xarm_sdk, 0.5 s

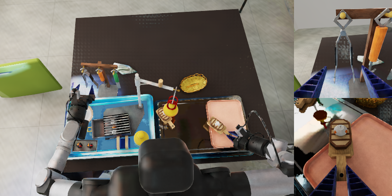R 274 -448 94, 55 51 -67, 68 -73 0, 20. L 583 350 212, 98 -15 -15, -15 -99 0, 73. Camera 6 25 1356, 38 -2 -92, -7 -100 -1
right.set_servo_cartesian([273.8, -447.6, 93.6, 179.7, -48.3, 43.3])
right.set_gripper_position(163)
left.set_servo_cartesian([582.6, 350.0, 212.1, 178.4, -81.4, -7.1])
left.set_gripper_position(604)

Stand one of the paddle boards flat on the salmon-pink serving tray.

right.set_servo_cartesian([265.4, -509.8, 89.7, 180.3, -48.0, 44.3])
right.set_gripper_position(0)
left.set_servo_cartesian([582.7, 350.0, 212.2, 178.4, -81.4, -7.2])
left.set_gripper_position(609)
